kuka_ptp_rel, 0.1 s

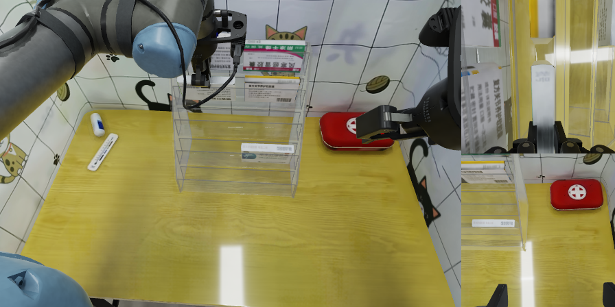R joints 76 -126 112 -103 -81 -13, 371 -220 416, 49 2 -87, 1 -100 -2, 88. L joints -99 -104 -84 -64 94 83, 641 85 301, 31 -1 -95, -95 3 -31, 18. Camera 77 -5 747, 62 4 -79, 4 -100 -2

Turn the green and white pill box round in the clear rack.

L: PTP_REL {A1 0.03, A2 0.08, A3 0.18, A4 -0.24, A5 -0.02, A6 0.02}
L: GRIP(17.3)
